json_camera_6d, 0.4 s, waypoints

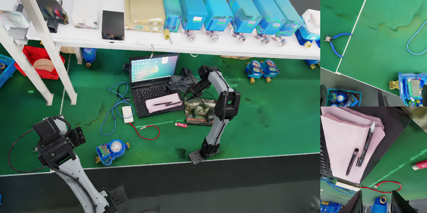R 171 -59 1171, -63 53 57, 57 81 -12, 31. L -386 131 740, -37 0 93, 88 -32 35, 98. Camera 1095, 17 -46 -87
{"right": {"position": [0.171, -0.059, 1.171], "rotation": [0.531, -0.249, 0.810, 0.570, 0.812, -0.124], "gripper": 0.031}, "left": {"position": [-0.386, 0.131, 0.740], "rotation": [-0.295, -0.948, -0.121, 0.879, -0.319, 0.354], "gripper": 0.098}}

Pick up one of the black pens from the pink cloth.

{"right": {"position": [0.145, -0.048, 1.235], "rotation": [0.599, 0.108, 0.794, 0.367, 0.844, -0.391], "gripper": 0.030}, "left": {"position": [-0.386, 0.131, 0.740], "rotation": [-0.295, -0.948, -0.121, 0.879, -0.319, 0.354], "gripper": 0.098}}
